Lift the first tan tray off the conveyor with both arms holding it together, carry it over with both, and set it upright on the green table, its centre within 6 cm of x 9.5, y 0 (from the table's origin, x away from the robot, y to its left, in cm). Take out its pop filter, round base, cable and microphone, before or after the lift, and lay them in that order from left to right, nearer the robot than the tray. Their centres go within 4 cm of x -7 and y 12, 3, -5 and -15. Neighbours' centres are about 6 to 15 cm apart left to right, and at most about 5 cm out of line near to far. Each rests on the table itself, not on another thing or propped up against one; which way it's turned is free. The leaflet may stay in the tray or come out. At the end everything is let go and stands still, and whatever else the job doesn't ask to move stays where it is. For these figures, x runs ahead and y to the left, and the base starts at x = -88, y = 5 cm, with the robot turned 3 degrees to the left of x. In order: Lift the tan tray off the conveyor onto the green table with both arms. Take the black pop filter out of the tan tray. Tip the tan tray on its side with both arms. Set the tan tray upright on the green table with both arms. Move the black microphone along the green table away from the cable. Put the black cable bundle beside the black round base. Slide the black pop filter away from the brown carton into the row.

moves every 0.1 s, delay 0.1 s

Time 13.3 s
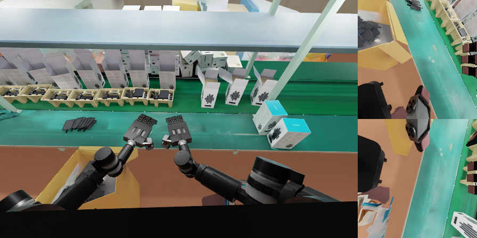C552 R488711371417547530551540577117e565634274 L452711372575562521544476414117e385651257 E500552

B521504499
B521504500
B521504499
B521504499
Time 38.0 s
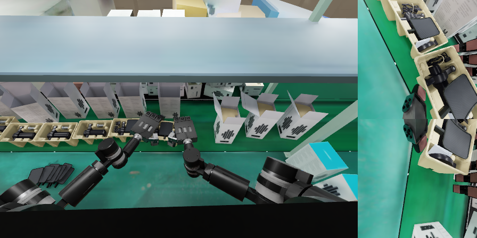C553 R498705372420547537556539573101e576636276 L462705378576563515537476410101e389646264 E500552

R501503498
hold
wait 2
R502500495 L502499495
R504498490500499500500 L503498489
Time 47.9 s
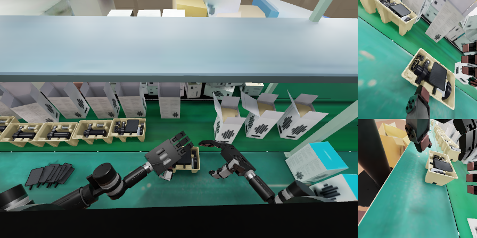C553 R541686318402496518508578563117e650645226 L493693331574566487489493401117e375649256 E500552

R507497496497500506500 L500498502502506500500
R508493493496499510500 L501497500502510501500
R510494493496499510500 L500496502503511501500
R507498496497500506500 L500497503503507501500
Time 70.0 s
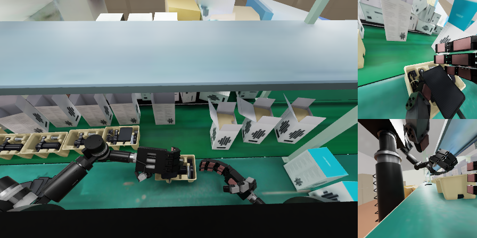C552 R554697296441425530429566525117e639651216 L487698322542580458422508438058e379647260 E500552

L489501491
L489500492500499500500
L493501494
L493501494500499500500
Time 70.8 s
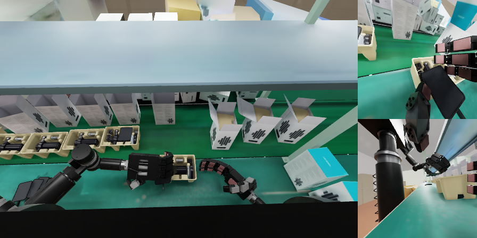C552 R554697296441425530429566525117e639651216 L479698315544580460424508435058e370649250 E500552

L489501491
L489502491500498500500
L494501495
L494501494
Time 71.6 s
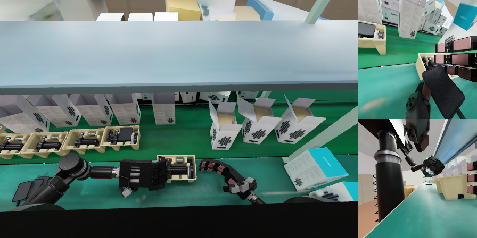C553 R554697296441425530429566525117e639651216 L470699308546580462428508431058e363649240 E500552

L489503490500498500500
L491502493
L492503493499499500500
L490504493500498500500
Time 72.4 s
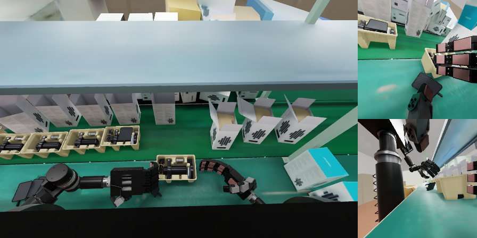C553 R554697296441425530429566525117e639651216 L462702301548580464432508427058e357648229 E500552

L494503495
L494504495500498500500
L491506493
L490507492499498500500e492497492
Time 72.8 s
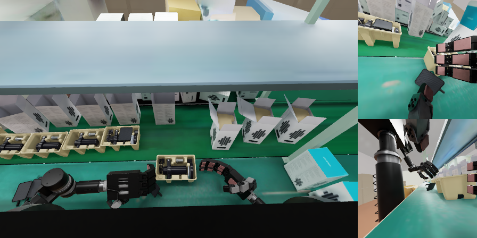C553 R554697296441425530429566525117e639651216 L459703299549580466434509426058e355647225 E500552

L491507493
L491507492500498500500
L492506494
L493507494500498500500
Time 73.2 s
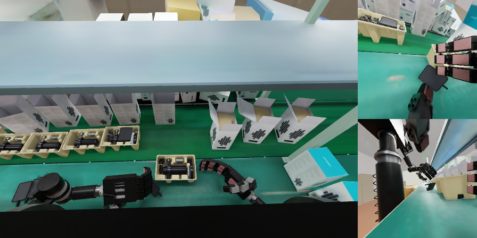C553 R554697296441425530429566525117e639651216 L454706295550580467436508424058e352646220 E500552

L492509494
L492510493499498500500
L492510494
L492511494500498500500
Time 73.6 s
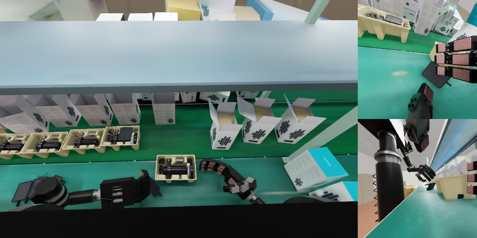C553 R554697296441425530429566525117e639651216 L451709292551580469438508422058e352645217 E500552

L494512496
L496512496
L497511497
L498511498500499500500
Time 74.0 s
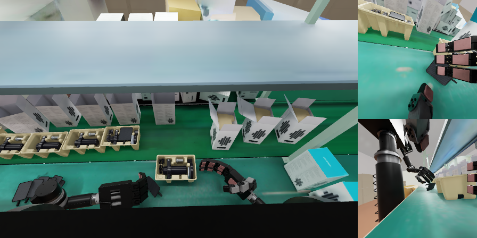C553 R554697296441425530429566525117e639651216 L448714291551581470439509421058e352646215 E500552

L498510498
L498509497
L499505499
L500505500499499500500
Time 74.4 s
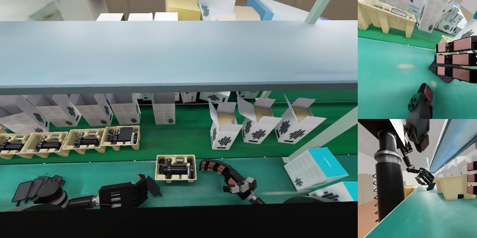C552 R554697296441425530429566525117e639651216 L448718290551581470440509420057e354646214 E500552

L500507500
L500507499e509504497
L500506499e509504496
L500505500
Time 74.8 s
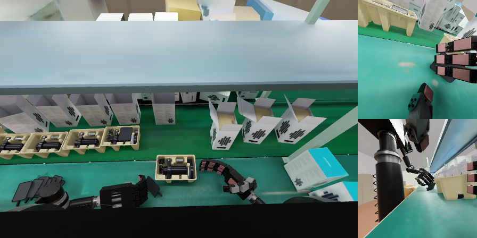C552 R554697296441425530429566525117e639651216 L447721290551580470441508420057e356647214 E500552

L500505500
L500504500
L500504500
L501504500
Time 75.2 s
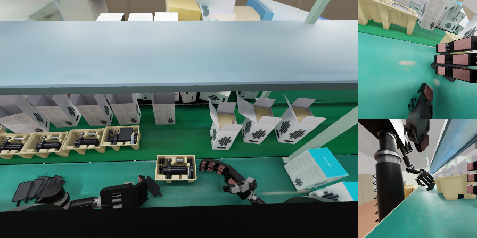C552 R554697296441425530429566525117e639651216 L447723289551580470441508420057e358648214 E500552

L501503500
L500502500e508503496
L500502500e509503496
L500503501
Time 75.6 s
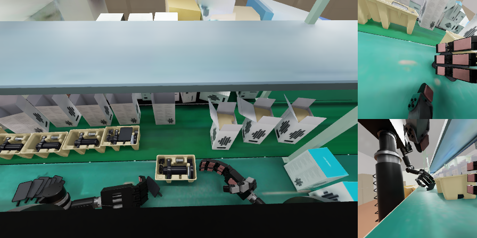C552 R554697296441425530429566525117e639651216 L447724289551580470441508420057e360648214 E500552

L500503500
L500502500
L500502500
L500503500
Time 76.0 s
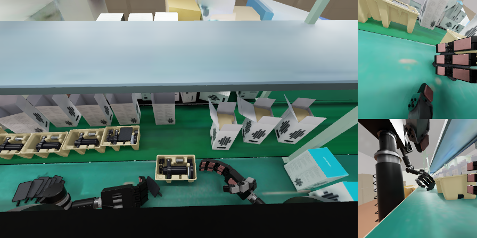C552 R554697296441425530429566525117e639651216 L447725289551580470441508420057e361649213 E500552

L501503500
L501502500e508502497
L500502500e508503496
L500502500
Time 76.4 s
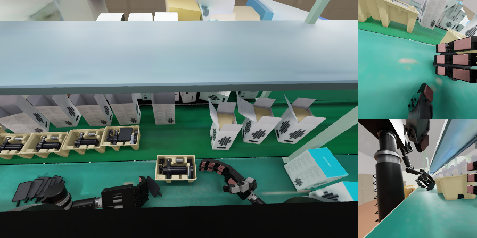C552 R554697296441425530429566525117e639651216 L447726289551580470441508420057e362649213 E500552

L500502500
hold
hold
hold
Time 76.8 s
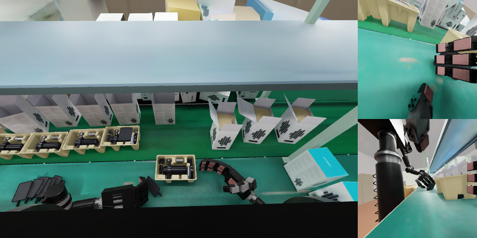C552 R554697296441425530429566525117e639651216 L447727289551580470441508420057e363649212 E500552

hold
L498488498500500500507
L495476495499500500507
L493476492498499500508
L494477491497499501506
L495480488493499502500
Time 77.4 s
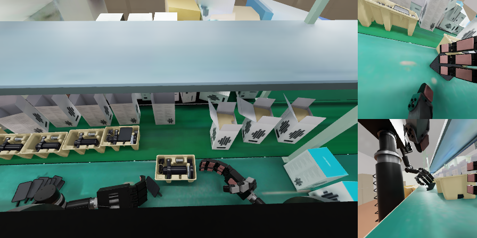C553 R554697296441425530429566525117e639651216 L446717287552579468442506419070e358647208 E500552

L495483487491499502500
L497486486490498502511
L500488484488498503511
L506489484487497503500
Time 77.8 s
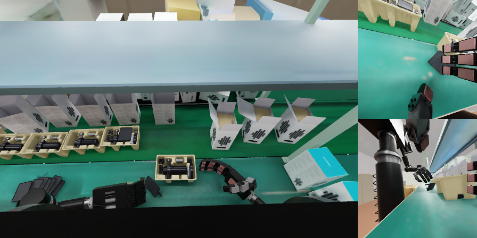C553 R554697296441425530429566525117e639651216 L445710280551574457444490418080e352643204 E500552

L510489486488496503500
L512492491492498502508
L512495496495498501508
L512496497495498501500
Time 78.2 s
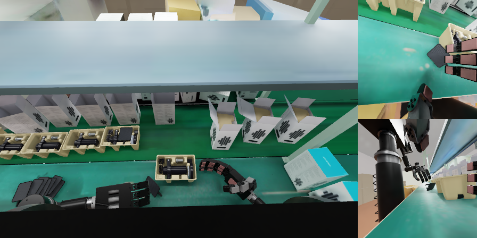C553 R554697296441425530429566525117e639651216 L449706275551567447448475418088e351643204 E500552

L512496496495498501500
L512496497496498501500
L512497497496498501500
L513498498496498501500
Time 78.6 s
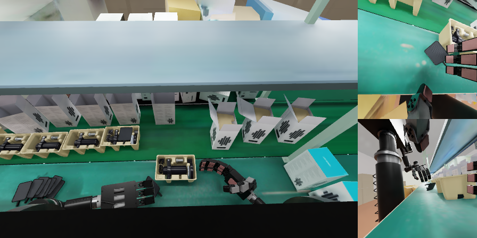C553 R554697296441425530429566525117e639651216 L454704274552564443452467419088e354644204 E500552

L514498498497498501500
L514497498497498501500
L513497498496498501500
L512498499497498501500
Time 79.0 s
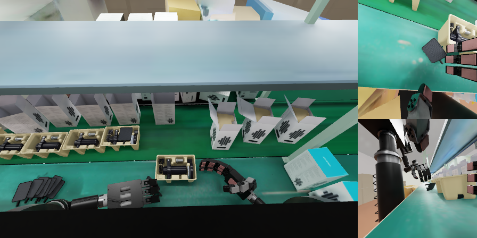C553 R554697296441425530429566525117e639651216 L459703273553561442455462419088e359646204 E500552

L513500498497499501500
L514501498497499501500e512505502
L514501499497498500500
L514501499497498501500
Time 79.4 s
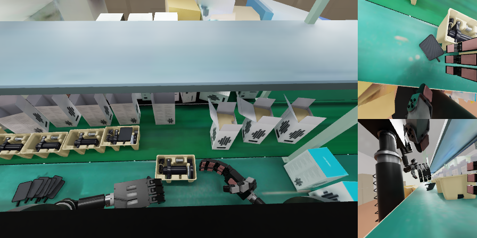C553 R554697296441425530429566525117e639651216 L466703272554558439458457420088e366649204 E500552

L513501498497498501500
L511505498498499500500
L510509499498499500500
L510510499498499501500
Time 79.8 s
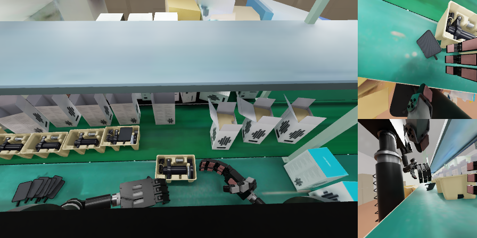C553 R554697296441425530429566525117e639651216 L471705272555556438460453421088e372651204 E500552

L509509499498499501500
L507510500
L504512500
L503512500
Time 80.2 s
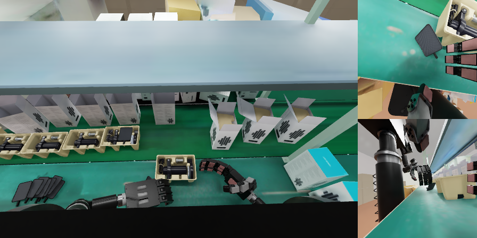C553 R554697296441425530429566525117e639651216 L474709272556555438461451422088e376652205 E500552

L503511500
L502509500
L502508500
L501508500
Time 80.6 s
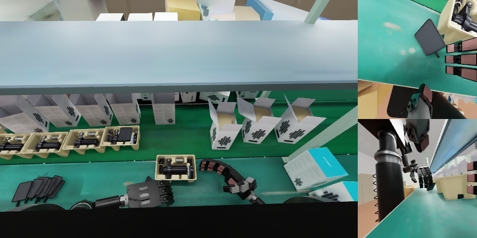C553 R554697296441425530429566525117e639651216 L475713272556555438461451422088e376652206 E500552

L501507500
L500506500
L500506500
L500506500
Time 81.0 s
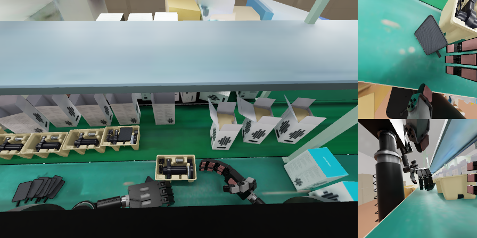C553 R554697296441425530429566525117e639651216 L476716272556555438461451422088e376652207 E500552

L500505500
L500504500
L501504500
L501504501
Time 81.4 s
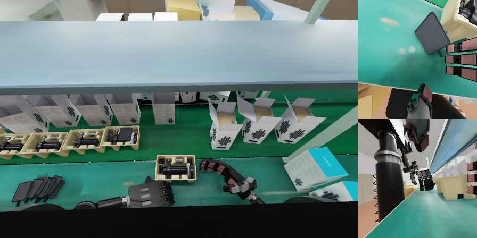C553 R554697296441425530429566525117e639651216 L476718272556555438461451422088e376652207 E500552

L500503501
L500503500
L500503500
L500503500
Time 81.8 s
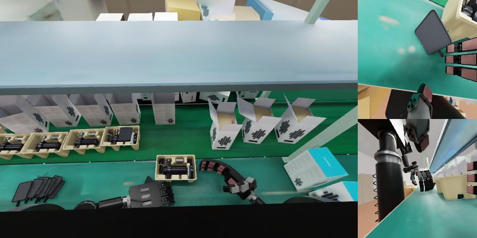C553 R554697296441425530429566525117e639651216 L476719272556555438461451422088e376652208 E500552

L500503500
L500502500
L500502500
L500503500
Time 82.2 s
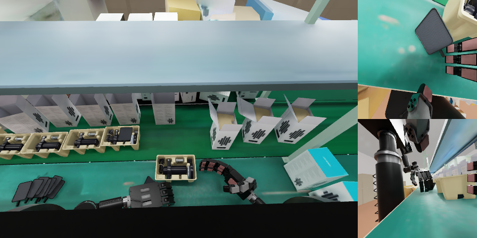C553 R554697296441425530429566525117e639651216 L476720272556555438461451422088e376652208 E500552

L500503500
L500503500
L501503500
L501502500
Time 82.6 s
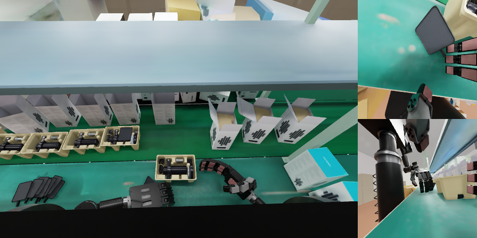C553 R554697296441425530429566525117e639651216 L476722272556555438461451422088e376653208 E500552

hold
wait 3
L500502500
L500503500
L500502500
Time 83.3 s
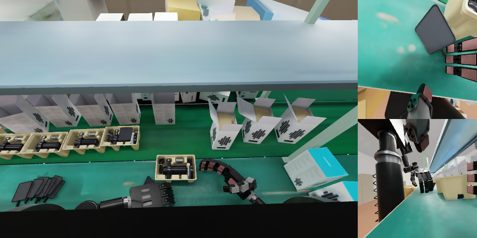C553 R554697296441425530429566525117e639651216 L476722272556555438461451422088e376653209 E500552

L500503501
L500503501
L499502500
L499502500
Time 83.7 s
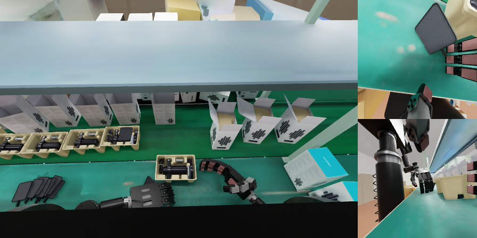C553 R554697296441425530429566525117e639651216 L476723272556555438461451422088e376653209 E500552

L500503500
L500504500
L500500500
L500500500
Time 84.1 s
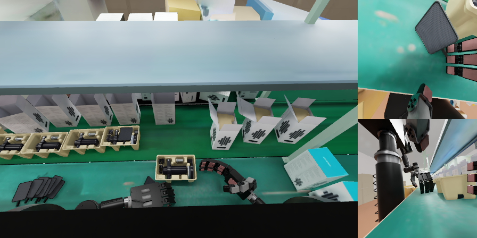C553 R554697296441425530429566525117e639651216 L476724272556555438461451422088e376653209 E500552

hold
hold
hold
L497499499
L494498499
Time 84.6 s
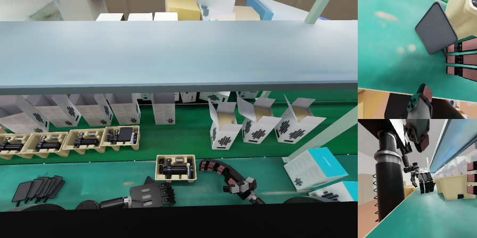C553 R554697296441425530429566525117e639651216 L476723272556555438461451422088e376653209 E500552

L490500500
L488501500
L487501500
L486500500
